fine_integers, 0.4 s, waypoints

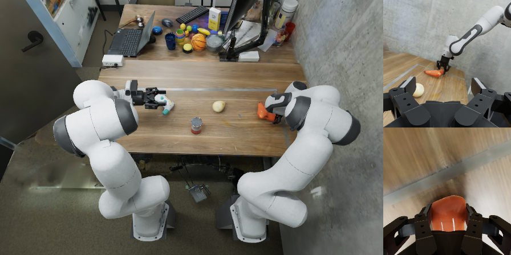R 535 -480 24, 0 0 -100, -93 36 0, 47. L 492 184 290, 10 -99 -9, -96 -12 26, 85. Camera -125 44 1156, 46 0 -89, 1 -100 1
53458,-48041,2362,-17714,25935,-40,4716,49234,18379,29002,14613,-9985,10498,8479

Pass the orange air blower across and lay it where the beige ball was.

53326,-48220,2422,-17656,25930,-46,718,49259,18336,28990,14587,-10022,10486,8468
